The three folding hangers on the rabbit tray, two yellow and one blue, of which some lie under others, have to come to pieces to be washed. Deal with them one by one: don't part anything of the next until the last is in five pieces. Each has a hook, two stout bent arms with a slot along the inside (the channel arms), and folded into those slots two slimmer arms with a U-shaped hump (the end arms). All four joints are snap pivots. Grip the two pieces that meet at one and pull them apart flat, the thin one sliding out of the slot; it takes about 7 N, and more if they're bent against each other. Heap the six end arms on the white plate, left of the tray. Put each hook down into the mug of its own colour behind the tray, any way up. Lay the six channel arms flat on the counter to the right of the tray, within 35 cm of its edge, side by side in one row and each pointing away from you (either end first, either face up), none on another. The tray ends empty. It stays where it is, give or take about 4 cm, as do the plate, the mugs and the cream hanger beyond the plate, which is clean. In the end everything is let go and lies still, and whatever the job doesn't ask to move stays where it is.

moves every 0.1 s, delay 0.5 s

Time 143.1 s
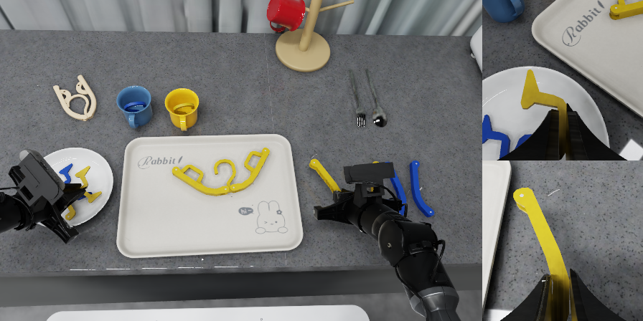C562 R563672322488577563599505512012 L431667319542568560571517431007

R516511511506504495490 L501515504494501493493
R513514511506502495490 L503515503494501493493
R510509512505501495490 L504512502495501494493
R508507512505499495490 L505510501496501494493
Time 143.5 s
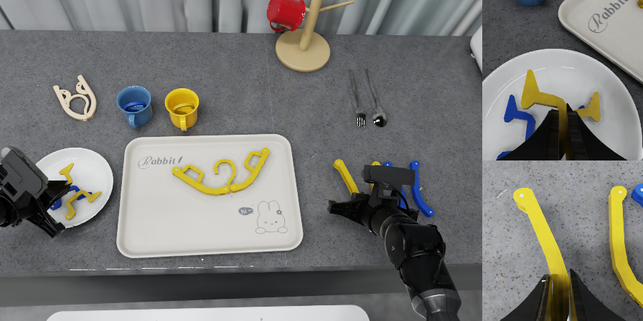C562 R572674321501578563599506491012 L423669321539569561575515435007

R506506512505498495490 L505509501496501495493
R504507511505497496490 L505509501496501495493
R504504511504497496490 L505507501497501495493
R504504511504497496490 L505508501497501495493
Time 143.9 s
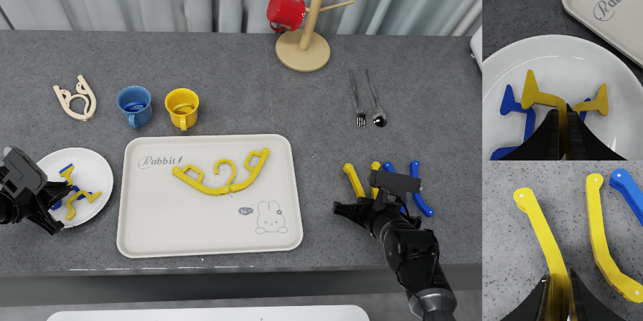C562 R576678320507577563598505483012 L422674322541571557575509435007

R503504511504497496490 L505509501496502495493
R503506510504497496490 L506509501496502495493
R503503510505497495490 L506507500497502495493
R503501510504497495490 L507505499498502496493
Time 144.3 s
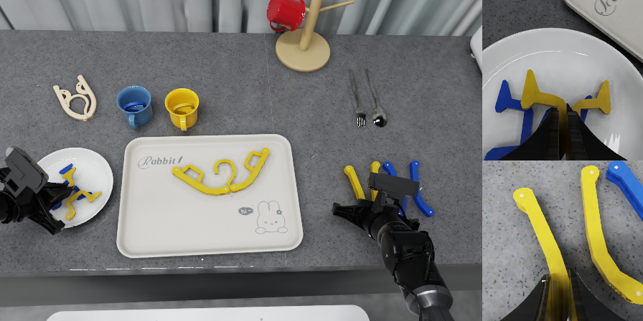C562 R577681320508577563598505482012 L422676323542572555575505435007

R502501509503496496490 L506503499498501496493
R500501508503496496490 L506502499499501496493
R500501508503495496490 L506502498499501496493
R501501508503496496490 L506502498499501496493
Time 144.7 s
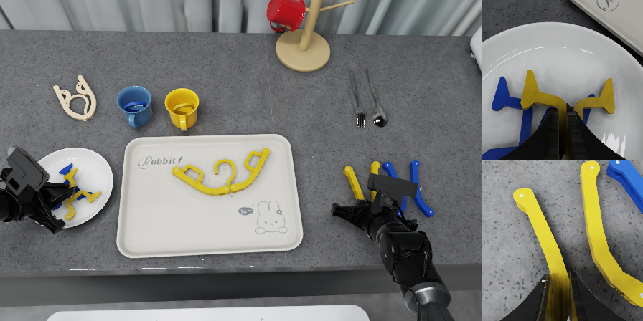C562 R577683321508577563598506481012 L422678323544573553576502434007

R500500507502496496490 L506502498498501497493
R500500504502497497490 L505502497498501498493
R500499502 L504502498
L503501498
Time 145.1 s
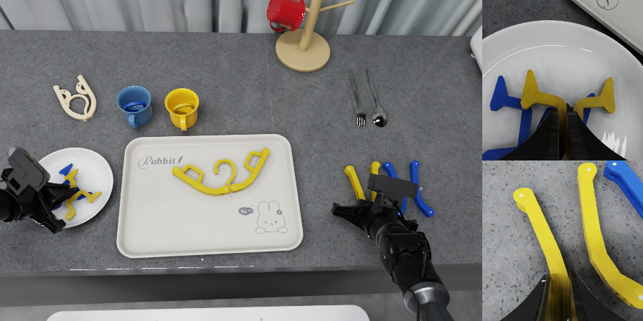C562 R578683321509576564598505480012 L422679323544573553575502434007

L502501498
hold
hold
hold
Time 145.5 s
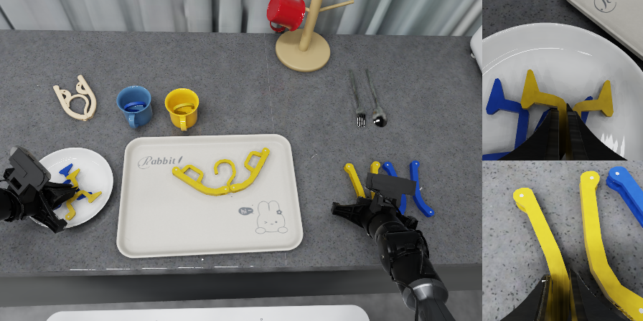C562 R578684323509575566599502483012 L423679323546572552575500434007

hold
R500500501500500500514 L500500500500500500514
R500499501500500500513 L499500500500500500514
R500499501500500500509 L499500500500501500510
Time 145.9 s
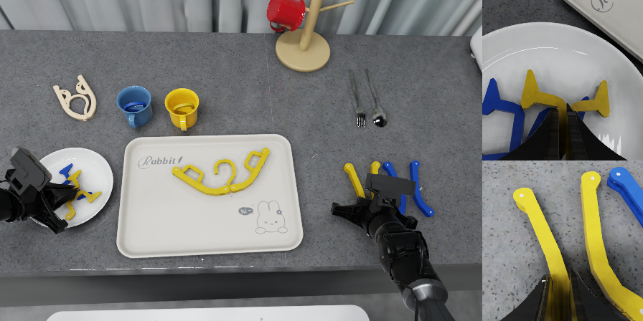C562 R578684323509574566599502484012 L423679323546572551575499434007

hold
hold
hold
hold
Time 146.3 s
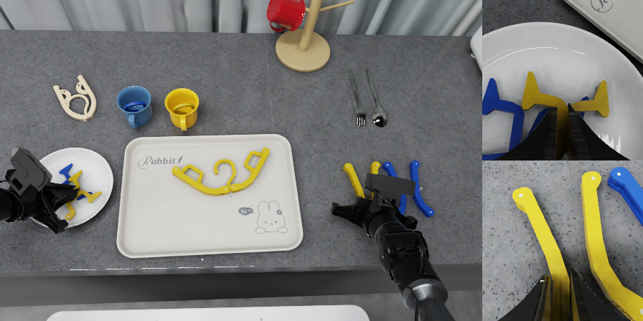C562 R578684323509574566599502484018 L423679323546572551575499434014

hold
R497488497505499500500 L498492499503499502500
R494477492510498499500 L497485496506498503500
R483474492509491497500 L501477492509499505500
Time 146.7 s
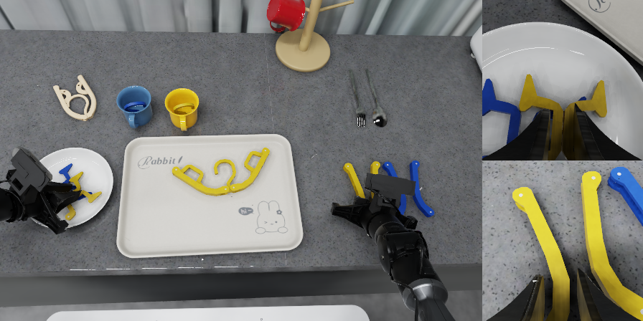C562 R578684323509574566599502484023 L424679323547572551574498433019

R473479492506484496500 L506474488510500506500
R466489495500480495500 L516478486509504506500
R463494499497478495500 L523483486507507505500
R462496502496478496505 L528489487506509504500
R462497503495477495505 L531492487505511503500
R461499503495477496500 L531493488504512503500
